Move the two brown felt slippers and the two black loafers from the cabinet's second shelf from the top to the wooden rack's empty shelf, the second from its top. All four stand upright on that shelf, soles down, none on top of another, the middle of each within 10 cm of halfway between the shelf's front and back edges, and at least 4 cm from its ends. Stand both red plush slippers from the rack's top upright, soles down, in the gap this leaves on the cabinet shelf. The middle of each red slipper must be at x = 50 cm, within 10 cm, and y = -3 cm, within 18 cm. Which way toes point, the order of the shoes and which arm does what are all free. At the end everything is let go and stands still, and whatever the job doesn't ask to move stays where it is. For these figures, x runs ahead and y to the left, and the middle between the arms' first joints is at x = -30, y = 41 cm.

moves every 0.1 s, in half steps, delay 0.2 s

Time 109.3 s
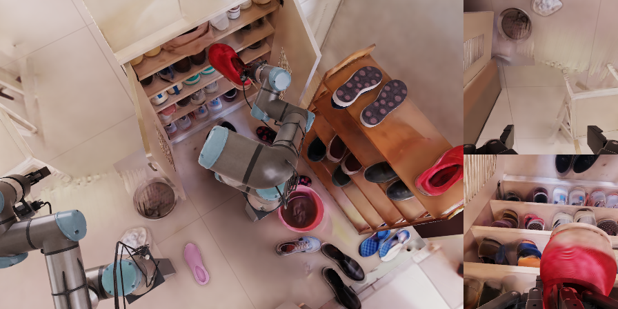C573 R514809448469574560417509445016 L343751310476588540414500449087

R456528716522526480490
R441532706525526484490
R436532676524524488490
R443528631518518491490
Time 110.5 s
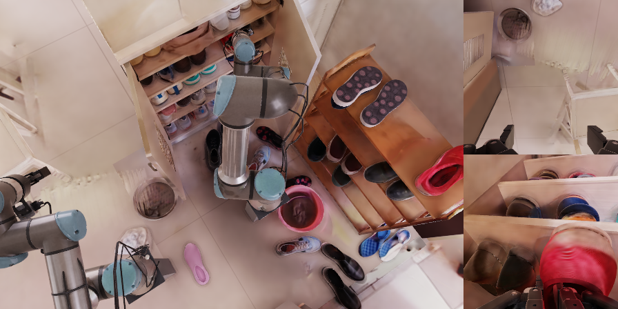C573 R504815493492566575411529465016 L343751310476588540414500449087

hold
R500502500
R500504500
R500506500
R500508500
R500510500
R498510500
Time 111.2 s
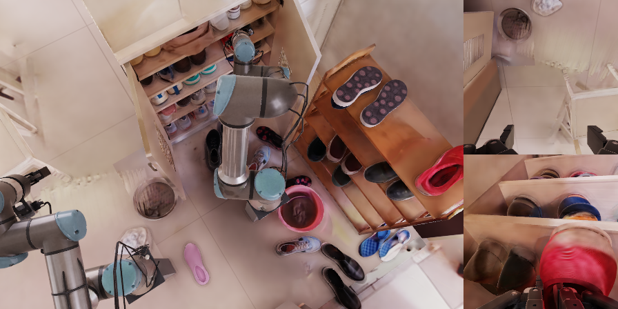C573 R504815494492566575411530465016 L343751310476588540414500449087

R498510500
R498510500
R498510500
R500510500
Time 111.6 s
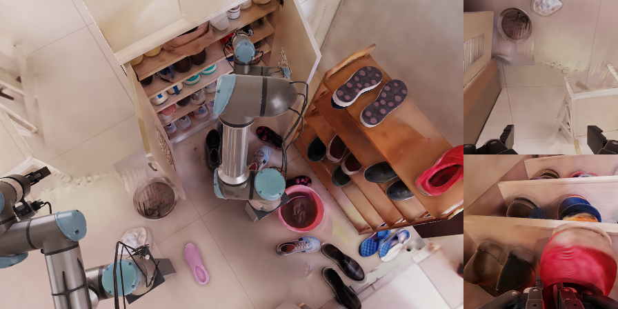C573 R504816494492566575411530465016 L343751310476588540414500449087

R500510500
R498510500
R498510500
R500508500
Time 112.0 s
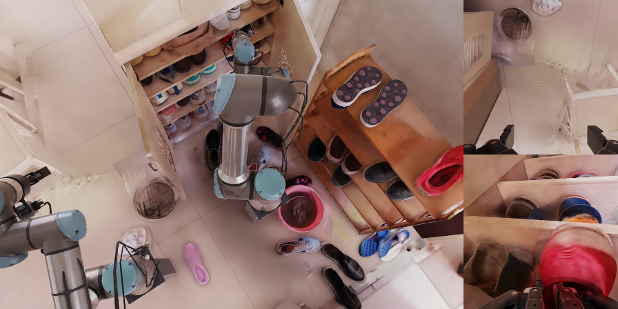C573 R504817494492566575411530465016 L343751310476588540414500449087

R500506500
R500504500
hold
hold
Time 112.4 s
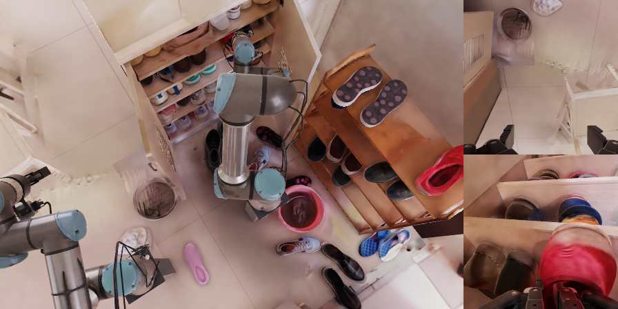C573 R504818494492566575411530465016 L343751310476588540414500449087

R500502500498500500523
R500502500498500500523
R500502500498500500523
R500502500500500500523
R502472473500500500517
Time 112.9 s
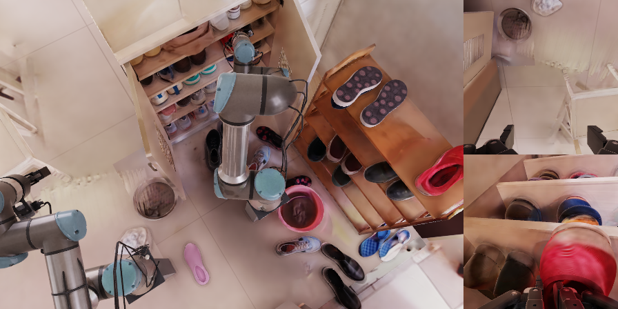C573 R504818494492566575411529465019 L343751310476588540414500449087

R506444447
R508418422
R510402405
R508420422
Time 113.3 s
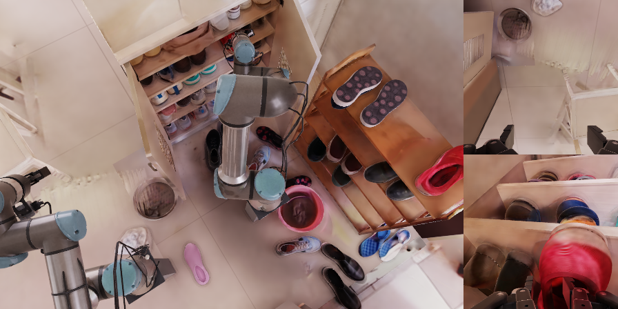C573 R504816492492566575411529465039 L343751310476588540414500449087

R507444445
R505468468
R502484483
R502492491
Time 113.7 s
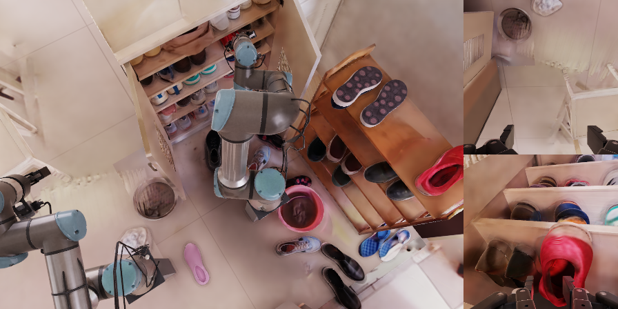C573 R505806483492566575411529465039 L343751310476588540414500449087

R501496496
hold
hold
hold
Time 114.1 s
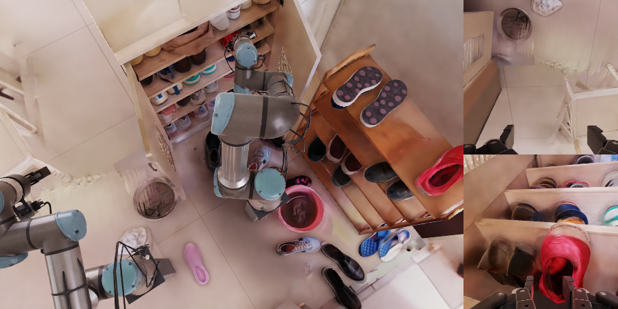C573 R505805481492566575411529465039 L343751310476588540414500449087

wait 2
R482510500501496504500
R437534493504486517500
R375564477508474535500
R315586450510462551500
R279594420511452561500
R320574426508460550500
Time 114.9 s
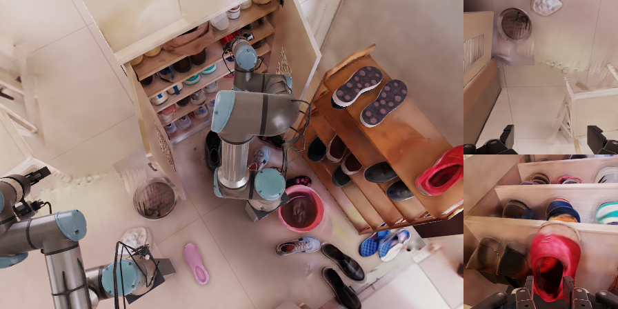C573 R499808480485564575411524461039 L343751310476588540414500449087

R330564411505460546500
R368546421503468536500
R407532440502478526500
R441520459500486516500
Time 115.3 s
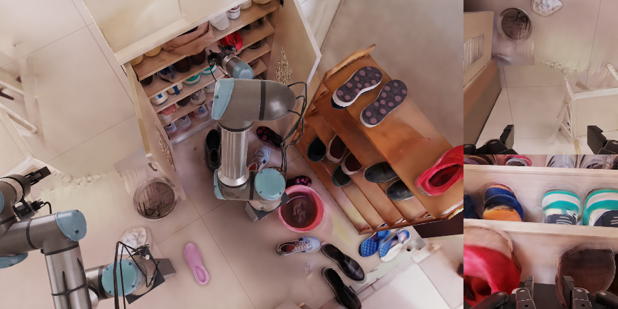C573 R477818472459555573416507447039 L343751310476588540414500449087

R468510477500492508500
R483506488
R490504492
R493502496
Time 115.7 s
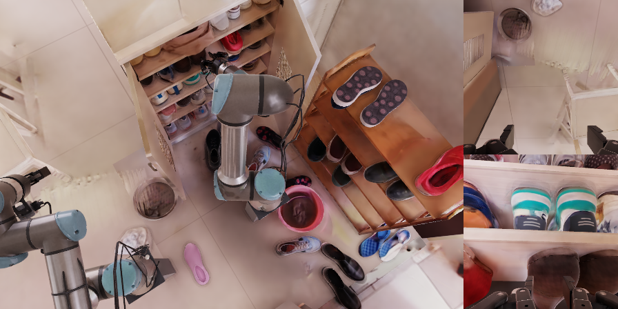C573 R468820466449550570419501441039 L343751310476588540414500449087

R495502497
hold
hold
hold
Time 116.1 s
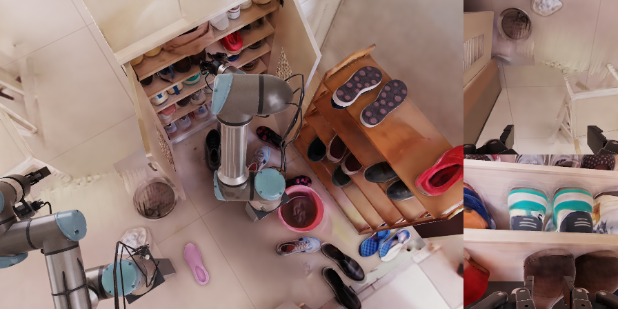C573 R467821465448550569420500440039 L343751310476588540414500449087

hold
hold
R494506510500500500540
R488510517500500500540
R481514525500502500540
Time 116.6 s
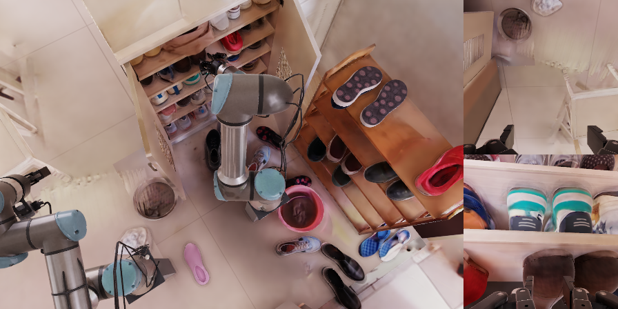C573 R467821465448550569420500440039 L343751310476588540414500449087

R476516530500502500540
R473518533500502500536
R472518536500500500519
R470520536502500500508
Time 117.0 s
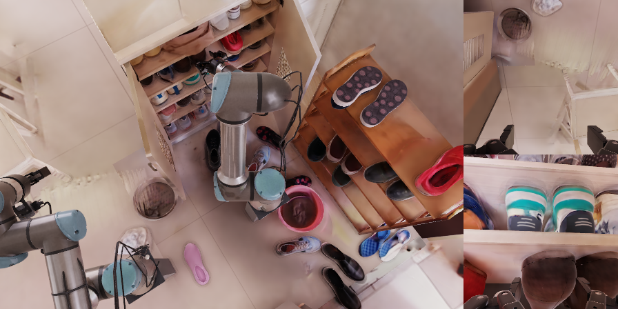C573 R465823468448551569420500440073 L343751310476588540414500449087

R476514528502500500509
R492510527
R508506525
R520502524
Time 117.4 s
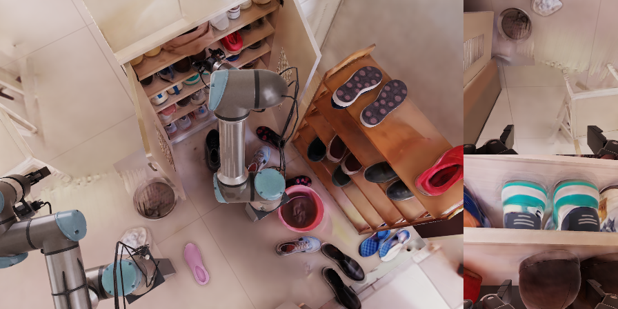C573 R462825472449550569420500440087 L343751310476588540414500449087

R526500524
R530500522
R529500520
R527500518
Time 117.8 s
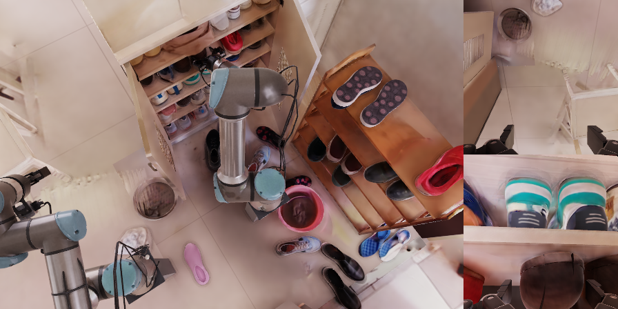C573 R463825474449550570420500440087 L343751310476588540414500449087

R522500515
R513502509500502500500
R505504505502504500500
R498508500501506498500
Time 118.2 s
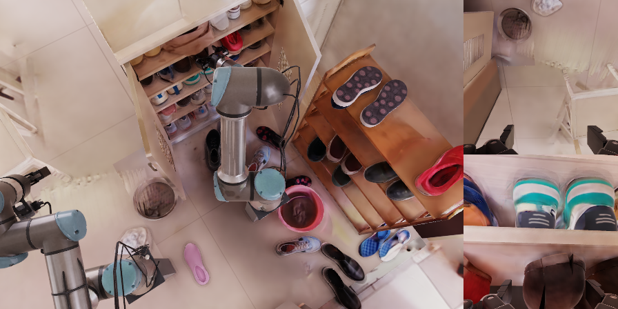C573 R466825476449550570420500440087 L343751310476588540414500449087

R495508497501508498500
R492508494501508498500
R492508494501506498500
R492508494501506498500
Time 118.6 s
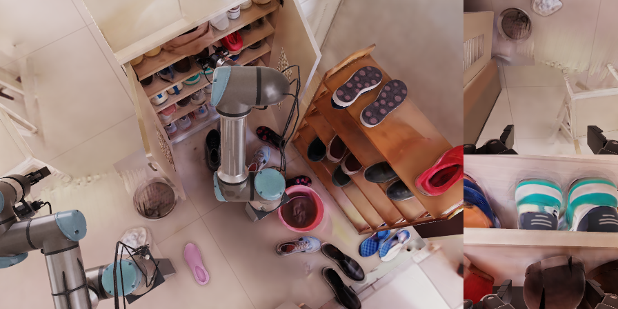C573 R466826477450550571418501442087 L343751310476588540414500449087

R492508494
R493508496501504498500
R495506495
R495506495501504498500
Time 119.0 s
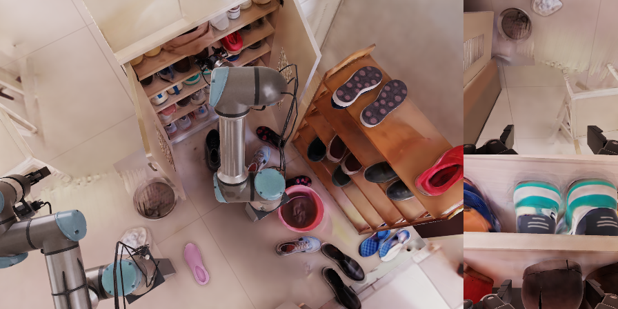C573 R465827476453550572417502444087 L343751310476588540414500449087

R495506495
R495506495502504500500
R495506497
R495504497502504500500
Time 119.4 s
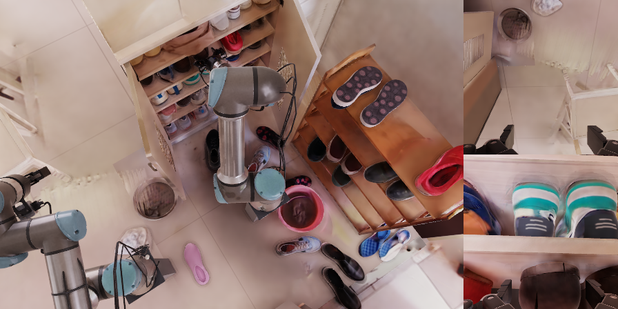C573 R464828475454550573416503445087 L343751310476588540414500449087

R495504497
R495504497501504498500
R495504495
R495506495501504498500
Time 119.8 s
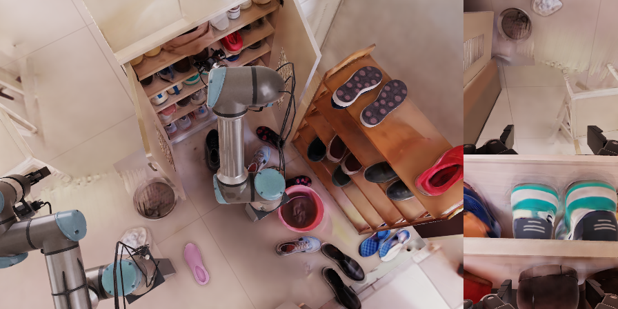C573 R464829475455550574416503447087 L343751310476588540414500449087

R497504497
R498502499
hold
hold
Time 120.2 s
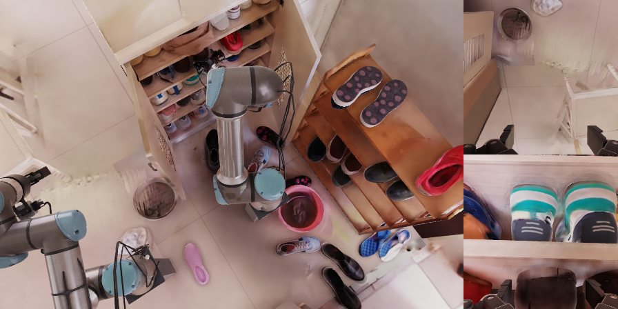C573 R463829474457550575415504448087 L343751310476588540414500449087

hold
hold
hold
R497500505
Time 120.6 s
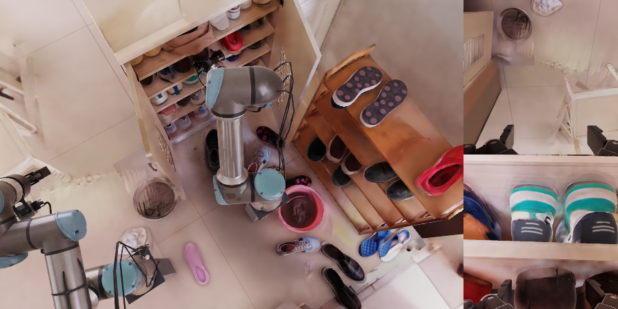C573 R463829475457550575415505448087 L343751310476588540414500449087

R496502509
R493502514500502500500
R492502518
R492502518
R492502518
R492502516
R493502514
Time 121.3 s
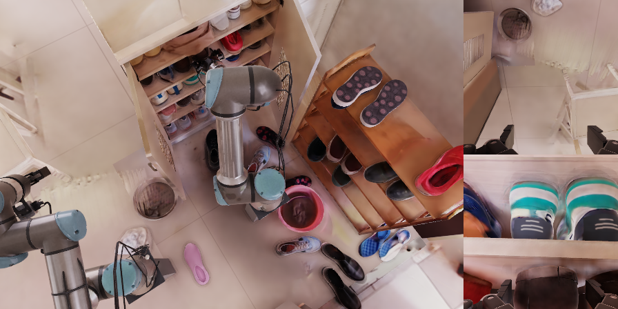C573 R462829476458550576414505449087 L343751310476588540414500449087

R493500512
R495500512
R495500512500502500500
R496500509
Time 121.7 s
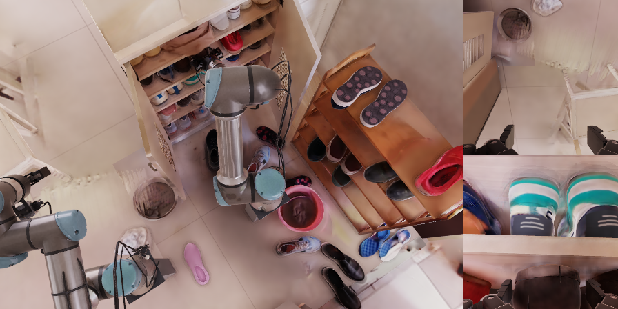C573 R461829478458550576414505449087 L343751310476588540414500449087

R496502509
R496502509
R496502509
R496502509
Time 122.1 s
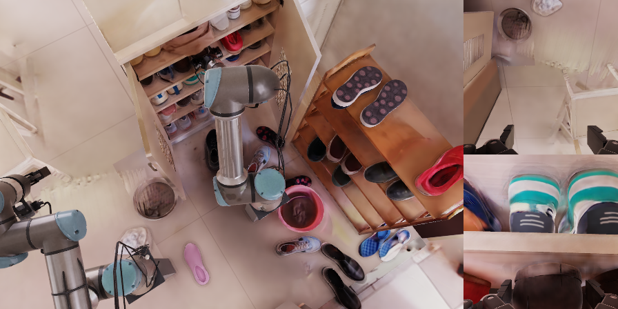C573 R461829479458550576414505450087 L343751310476588540414500449087

R496500507
R496500507
R496500507
R498500507
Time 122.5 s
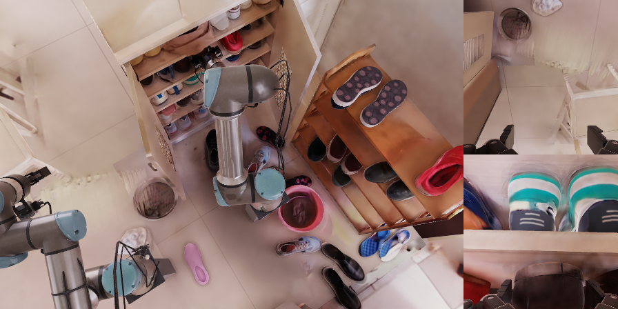C573 R460830480459550576414505450087 L343751310476588540414500449087

R498502509
R498502507
R499502504
hold
